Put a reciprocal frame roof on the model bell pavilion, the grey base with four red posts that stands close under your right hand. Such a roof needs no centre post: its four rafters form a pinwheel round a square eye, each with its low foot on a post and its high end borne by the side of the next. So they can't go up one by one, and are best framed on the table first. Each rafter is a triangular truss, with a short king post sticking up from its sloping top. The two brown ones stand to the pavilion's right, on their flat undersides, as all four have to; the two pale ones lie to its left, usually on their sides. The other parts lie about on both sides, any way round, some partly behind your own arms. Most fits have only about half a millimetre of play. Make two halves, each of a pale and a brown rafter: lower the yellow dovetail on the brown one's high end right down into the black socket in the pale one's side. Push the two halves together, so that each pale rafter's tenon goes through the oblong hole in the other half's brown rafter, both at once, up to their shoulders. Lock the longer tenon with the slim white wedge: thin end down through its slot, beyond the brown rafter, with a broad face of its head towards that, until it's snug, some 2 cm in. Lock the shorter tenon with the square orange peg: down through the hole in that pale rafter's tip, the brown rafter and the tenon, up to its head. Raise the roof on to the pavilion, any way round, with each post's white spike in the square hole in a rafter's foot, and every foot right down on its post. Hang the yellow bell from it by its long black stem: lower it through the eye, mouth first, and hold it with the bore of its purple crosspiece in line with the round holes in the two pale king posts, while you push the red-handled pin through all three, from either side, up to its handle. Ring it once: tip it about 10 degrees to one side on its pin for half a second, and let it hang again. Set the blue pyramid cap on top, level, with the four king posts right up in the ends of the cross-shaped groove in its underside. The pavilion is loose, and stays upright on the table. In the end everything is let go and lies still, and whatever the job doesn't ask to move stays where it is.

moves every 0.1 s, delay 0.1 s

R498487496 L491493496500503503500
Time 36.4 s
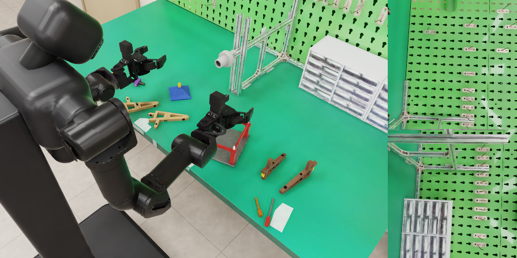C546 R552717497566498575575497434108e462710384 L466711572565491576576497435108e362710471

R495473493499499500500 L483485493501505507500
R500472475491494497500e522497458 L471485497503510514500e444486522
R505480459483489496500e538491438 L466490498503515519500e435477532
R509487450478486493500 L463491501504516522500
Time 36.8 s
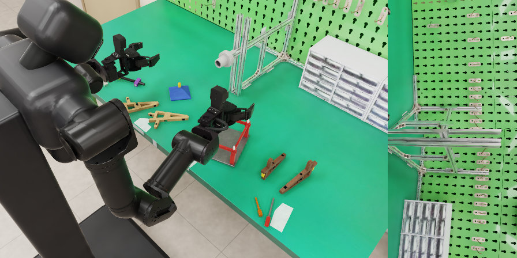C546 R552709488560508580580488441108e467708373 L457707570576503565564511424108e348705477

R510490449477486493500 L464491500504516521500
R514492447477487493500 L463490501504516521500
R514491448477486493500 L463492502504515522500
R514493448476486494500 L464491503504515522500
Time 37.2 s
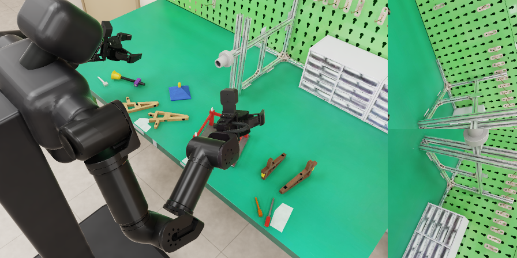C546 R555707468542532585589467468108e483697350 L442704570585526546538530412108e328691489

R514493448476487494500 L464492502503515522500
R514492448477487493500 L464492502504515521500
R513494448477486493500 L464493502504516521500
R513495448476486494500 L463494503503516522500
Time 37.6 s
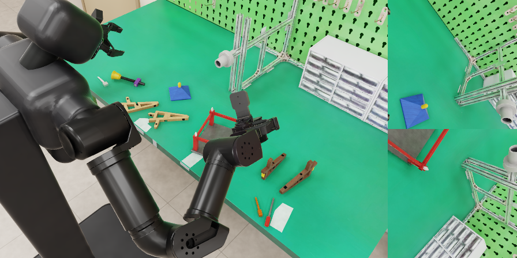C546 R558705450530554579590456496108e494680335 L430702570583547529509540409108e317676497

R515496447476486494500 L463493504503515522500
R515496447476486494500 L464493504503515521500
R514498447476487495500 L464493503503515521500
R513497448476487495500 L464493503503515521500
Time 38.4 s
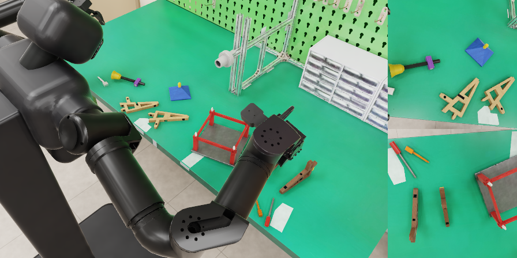C546 R567701408514593535571466562108e500653323 L398696570544590501441530425108e313653507

R503499494 L496498503501502502500
hold
hold
hold
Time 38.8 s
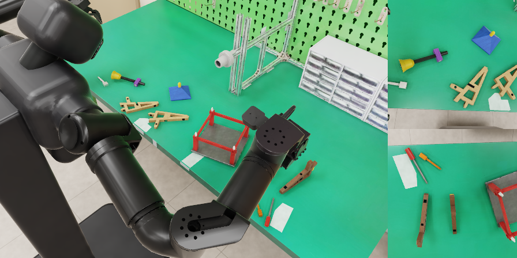C546 R568701406515593533570466563108e500652323 L398696571542591501439529426108e313651508

hold
L504506486496498497460
L507511473493497494460
L516517459489498491460
L524520451487499489460
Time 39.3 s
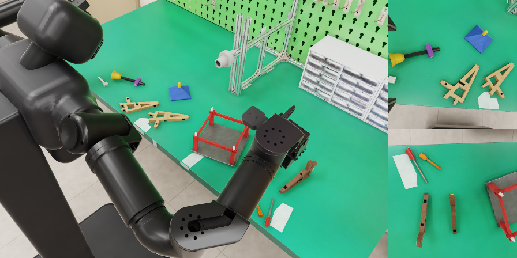C546 R568701406515593533570466563108e500652323 L401699562550586494445527421068e312655505

L532520449487502490467
L537518450488504491479
L540516452490506492492
L541516452491508493500
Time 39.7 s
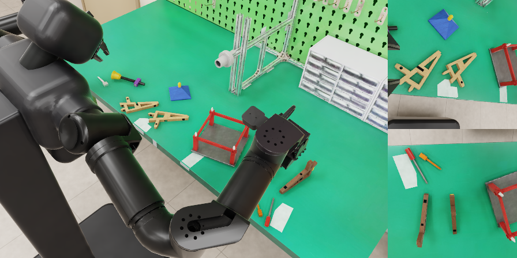C546 R568701406515593533570466563108e500652323 L415707541561576478445520419035e312659504

L542515453492510494500
L543515453493511494500
L541515453495512495500
L537515455497512497500
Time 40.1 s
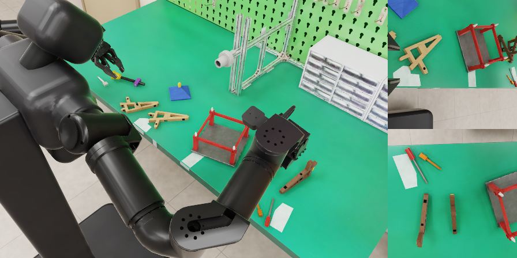C546 R568701406515593533570466563108e500652323 L433714521564567461436518426035e318658510

L522508474499508499500
L527505471500509498500
L535509458500513497500
L540507444500516496500
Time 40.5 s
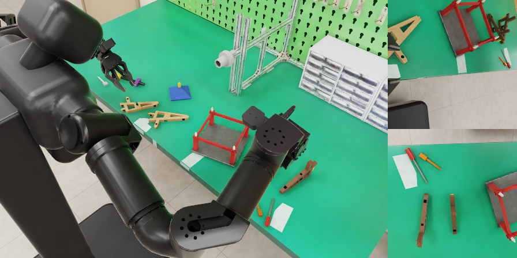C546 R568701406515593533570466563108e500652323 L443720507557566451425518436035e329666514

L537506445502517497500
L532507443506520500500
L529509442509522501500
L523511449514522502500
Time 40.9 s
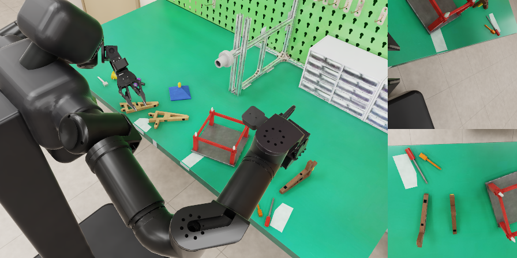C546 R568701406515593533570466563108e500652323 L455725485542571444411522461035e345682514

L516517457517521504500
L510520472520519505500
L507523485522517506500
L505522503523514507500
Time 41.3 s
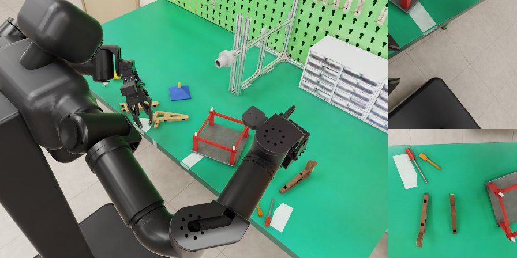C546 R568701406515593533570466563108e500652323 L459734473522588459403521493035e362686514

L504519514524512506500
L504516530526509506500
L504514537526508506500
L506513548526506505500
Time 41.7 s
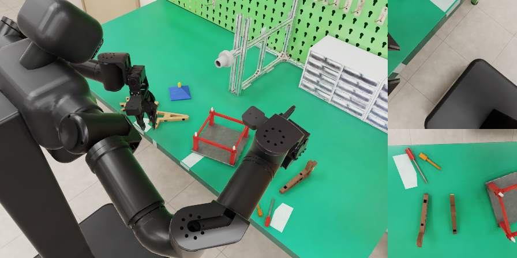C546 R568701406515593533570466563108e500652323 L461741482511599487401513511035e373685516

L505513553526504505500
L504510548522503504500e517484510
L504507538517502503500e516484509
L504502523510501502500
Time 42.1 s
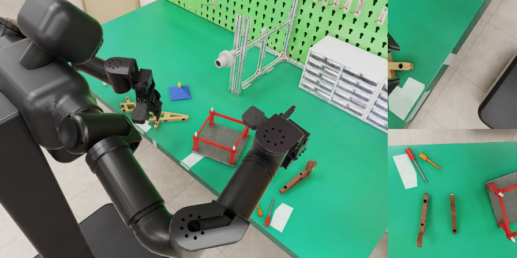C546 R568701406515593533570466563108e500652323 L462746501505598520402501519035e379680519

L502500507503500501500
hold
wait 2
L500512504
L500525506
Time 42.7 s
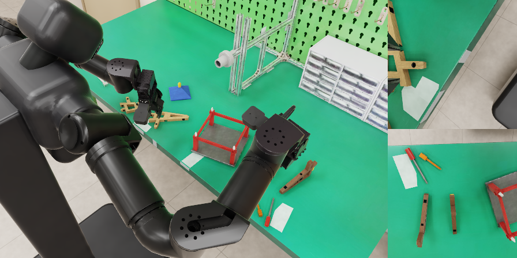C546 R568701406515593533570466563108e500652323 L464748506505596526402500519035e382679520

L498527504
L498522502
L499517502
L499516501
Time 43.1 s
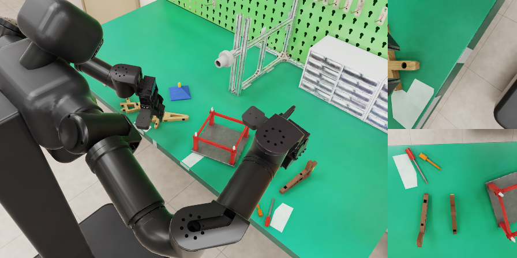C546 R568701406515593533570466563108e500652323 L464757508505596526402500519035e382681518

L499514500
L499512500
L499511501
L499510500
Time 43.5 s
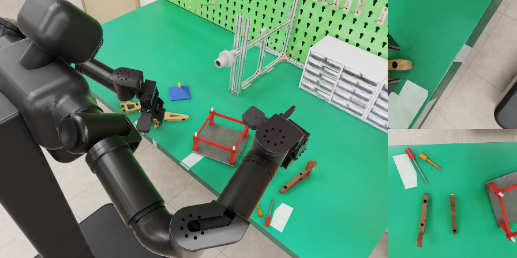C546 R568701406515593533570466563108e500652323 L464762509505596526402500519035e382682517

L499506499
L499503499
L500501499500501500466
L500501499500501500466
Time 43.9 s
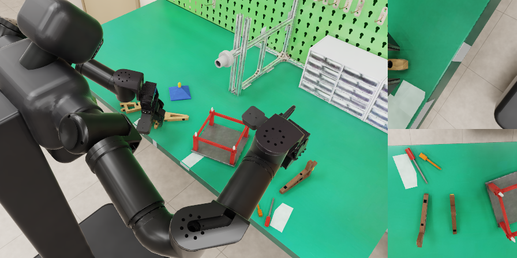C546 R568701406515593533570466563108e500652323 L464763509504596526402499519022e383682517

L500501499500500500479
L500500499500500500487
L499500499500500500487
L499500500500500500487
L500496500
L500492500
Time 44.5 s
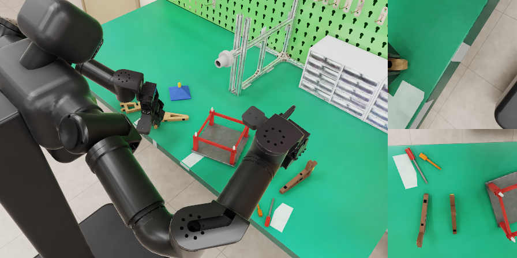C546 R568701406515593533570466563108e500652323 L464763508504596526402499520014e383682517

L500487500
L501482502
L502478503
L502476503
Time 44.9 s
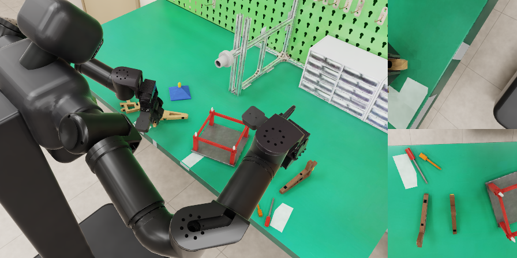C546 R568701406515593533570466563108e500652323 L463758508504597526402498520014e382681518

L503484502
L503493502
L501497502
L501497502
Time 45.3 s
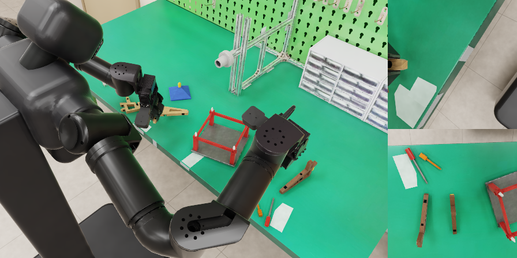C546 R568701406515593533570466563108e500652323 L463754508504597526402499520014e382679519

L501497502
L501498501
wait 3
L502489503491495502490
L504479506482489504490
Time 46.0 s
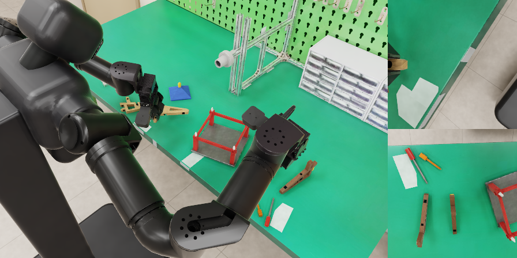C546 R568701406515593533570466563108e500652323 L463753507503597523402498519014e382679520

L509473514479486501490
L509477513477486500490
L507483513477486499490
L507486512477486498490
